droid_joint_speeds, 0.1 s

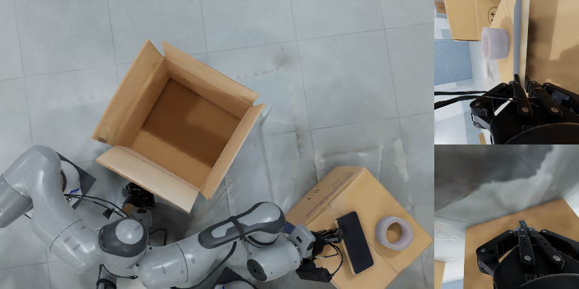R joints -29 -78 133 -124 60 163 82, 149 119 88, 61 5 -79, 18 96 20, 0. L joints -98 77 54 -65 -11 176 -141, 393 -480 358, 68 -56 -47, -36 30 -88, 13. Camera 317 3 1751, 6 -1 -100, 56 -83 4

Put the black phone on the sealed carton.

[0.00, 0.00, 0.00, 0.00, 0.00, 0.00, 0.00, 1.00, 0.01, 0.02, 0.00, 0.02, 0.00, 0.00, -0.01, 0.68]
